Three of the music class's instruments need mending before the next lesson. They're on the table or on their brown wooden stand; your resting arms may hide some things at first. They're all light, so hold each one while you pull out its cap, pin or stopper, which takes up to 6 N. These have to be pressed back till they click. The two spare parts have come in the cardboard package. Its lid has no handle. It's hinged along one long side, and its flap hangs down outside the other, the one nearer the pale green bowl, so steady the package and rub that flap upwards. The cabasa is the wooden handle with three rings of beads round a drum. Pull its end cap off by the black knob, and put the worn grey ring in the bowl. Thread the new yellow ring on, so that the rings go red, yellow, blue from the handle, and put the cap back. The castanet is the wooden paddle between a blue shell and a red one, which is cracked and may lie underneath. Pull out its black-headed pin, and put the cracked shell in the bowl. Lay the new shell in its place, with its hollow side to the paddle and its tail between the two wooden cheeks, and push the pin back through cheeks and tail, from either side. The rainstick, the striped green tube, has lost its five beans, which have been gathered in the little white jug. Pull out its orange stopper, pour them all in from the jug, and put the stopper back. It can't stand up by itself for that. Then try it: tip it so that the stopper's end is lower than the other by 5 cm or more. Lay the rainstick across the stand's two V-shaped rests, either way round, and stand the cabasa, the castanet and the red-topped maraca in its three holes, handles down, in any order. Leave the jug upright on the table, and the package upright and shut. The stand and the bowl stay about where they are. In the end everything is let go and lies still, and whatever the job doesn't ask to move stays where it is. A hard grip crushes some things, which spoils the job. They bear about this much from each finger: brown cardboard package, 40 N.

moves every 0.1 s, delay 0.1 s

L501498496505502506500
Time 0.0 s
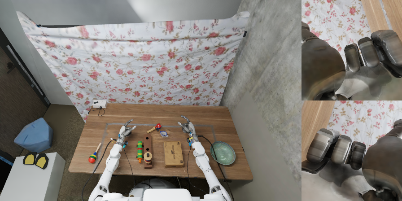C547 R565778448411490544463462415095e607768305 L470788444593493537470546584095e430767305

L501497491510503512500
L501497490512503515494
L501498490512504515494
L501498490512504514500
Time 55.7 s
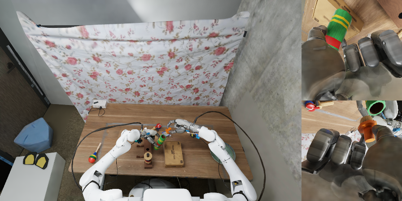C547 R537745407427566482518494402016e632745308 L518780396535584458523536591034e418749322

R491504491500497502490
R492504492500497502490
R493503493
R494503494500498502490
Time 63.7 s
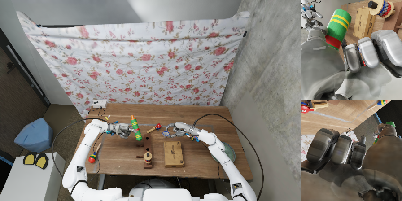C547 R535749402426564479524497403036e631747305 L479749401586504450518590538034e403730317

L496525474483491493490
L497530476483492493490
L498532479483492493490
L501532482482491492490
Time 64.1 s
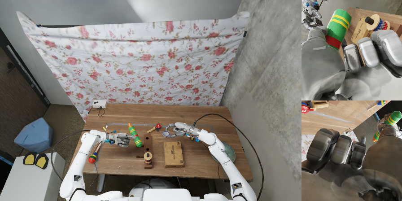C547 R536749402426564479524497403036e631747305 L478757393591485462524595521034e401736308

L502532484482491492490e500511480
L502530488483491492490e499507484
L500532491483492493490
L502528492482492492490
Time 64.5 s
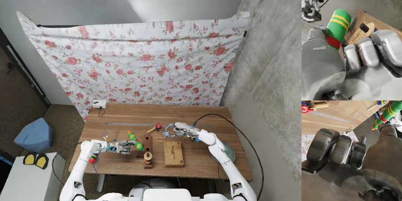C547 R536749402426564479524497403036e631747305 L479767389593468479533594504034e402741301

L503522495483491492490
L503513498484491492490e500503492
L503509499484491491490e496496493
L501506499483492493490
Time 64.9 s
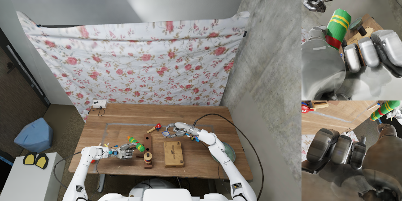C547 R536749402426564479524497403036e631747305 L480772389589455499545589489034e404746298

L502504498482492493490
L503495500484492493490
L502493500486493494490e486478492
L501497498489495496490e485475495
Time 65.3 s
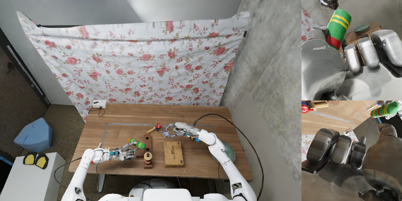C547 R536749402426564479524497403036e631747305 L481769391582447520557579477034e403744295

L502502495491497498490
L502501495492498498490
L502498497494498498490
L501498498494497498490
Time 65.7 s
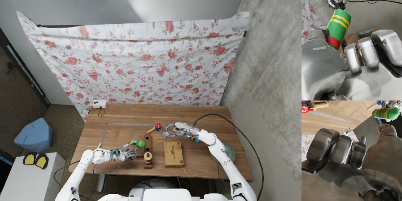C547 R536749402426564479524497403036e631747305 L482767391579446530561574472034e399737294

L501499497494497498490
L501499497494498498490
L501501497496499499490
L501503497e501504497
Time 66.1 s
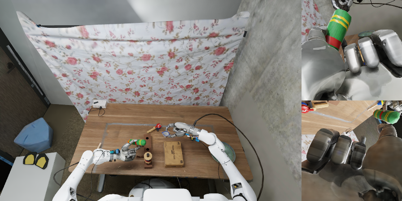C547 R536749402426564479524497403036e631747305 L482764392576446536564571470034e397734292

L500505497e502506497
L500501498
L499502499
L499503499
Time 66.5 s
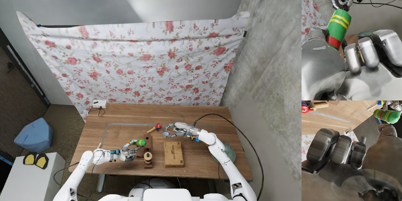C547 R536749402426564479524497403036e631747305 L482764392576446536564570470034e397735292

L500503499
L500502499
hold
hold
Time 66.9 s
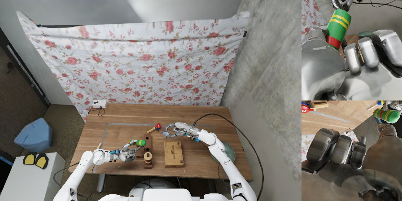C547 R536749402426564479524497403036e631747305 L482765391576446537564570469034e398736293

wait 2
L501515503501506504490
L501529507502512509490
L500519510501508506490
L500512513502508506490
L499524510503512509490e514502540
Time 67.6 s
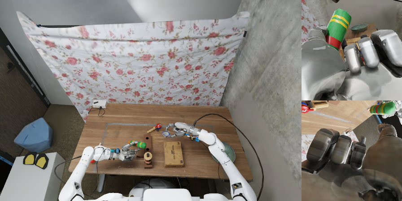C547 R536749402426564479524497403036e631747305 L482774392585454527553576463034e401739302

L495529512503513511490e512488549
L493522513503514510490
L489519511503514511490
L487518509503515512490
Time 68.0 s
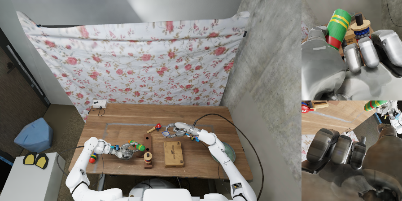C547 R536749402426564479524497403036e631747305 L479786395594466508534584457034e406735319

L488514508503515512490
L489511508503515512490
L492507508503515512490
L495506508503515512490
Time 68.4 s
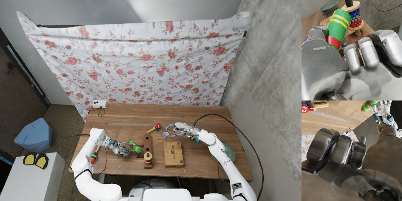C547 R536749402426564479524497403036e631747305 L474794396598483487510589455034e412726334

L500504509503515511490
L503503509503515512490e526475531
L507503508503515512490e528475529
L507503507503515513490
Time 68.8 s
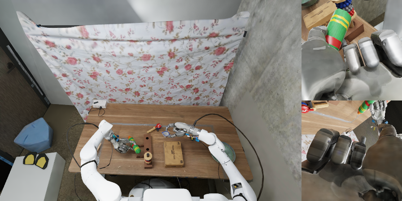C547 R536749402426564479524497403036e631747305 L474796399595498467487590458034e421719345

L509506505503515513490
L513507504503515512490
L513511501502515511490
L512515498502515512490e535490516
